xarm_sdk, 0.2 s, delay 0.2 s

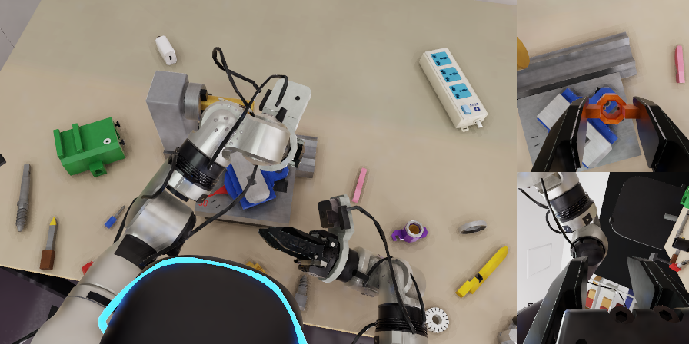R 238 1 151, -1 91 40, 18 40 -90, 35. L 384 21 137, 49 -6 -87, -13 -99 0, 40. Camera 46 -38 710, 44 13 -89, 28 -96 0
right.set_servo_cartesian([238.5, 0.6, 150.5, -65.8, -9.7, -3.6])
right.set_gripper_position(367)
left.set_servo_cartesian([384.1, 21.5, 136.9, -179.9, -29.9, -7.4])
left.set_gripper_position(414)

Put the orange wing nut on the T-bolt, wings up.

right.set_servo_cartesian([238.4, 0.6, 150.4, -65.8, -9.6, -3.6])
right.set_gripper_position(374)
left.set_servo_cartesian([385.3, 24.2, 118.6, -179.3, -30.0, -7.5])
left.set_gripper_position(0)
